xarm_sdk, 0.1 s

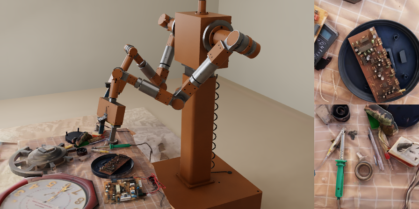R 458 -176 264, 49 -5 -87, -9 -100 0, 88. L 565 140 204, 24 7 -97, 25 -97 0, 88. Base. Camera 966 1625 908, -38 -86 -34, -91 40 0
right.set_servo_cartesian([457.9, -175.7, 263.7, 179.7, -29.8, -5.0])
right.set_gripper_position(850)
left.set_servo_cartesian([564.6, 139.8, 204.0, -179.8, -14.6, 14.2])
left.set_gripper_position(850)
base.move(0.0, 0.0, 0.0)

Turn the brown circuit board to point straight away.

right.set_servo_cartesian([458.0, -175.7, 263.8, 179.7, -29.8, -4.9])
left.set_servo_cartesian([564.7, 139.9, 204.0, -179.8, -14.6, 14.2])
base.move(0.7, 0.1, 0.0)
